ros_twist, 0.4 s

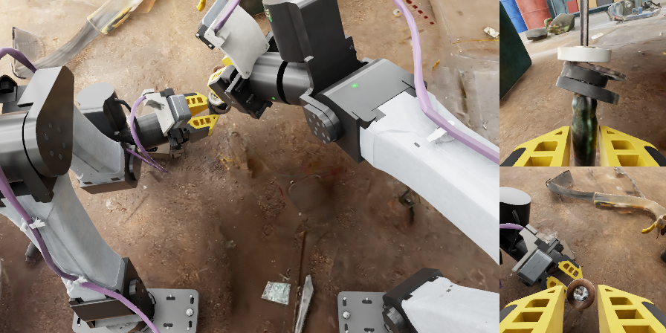R 309 57 235, 47 70 -53, 85 -52 7, 21. L 331 100 84, 40 -91 -10, -91 -37 -21, 17. Camera -5 -12 683, 36 6 -93, 2 -100 -6

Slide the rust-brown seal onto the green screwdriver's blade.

right_twist: {linear: {x: 0.009, y: 0.008, z: -0.056}, angular: {x: -0.08, y: 0.12, z: -0.01}}
right_gripper: {position: 0.017}
left_twist: {linear: {x: 0.000, y: 0.000, z: 0.000}, angular: {x: 0.00, y: 0.00, z: 0.00}}
left_gripper: {position: 0.000}
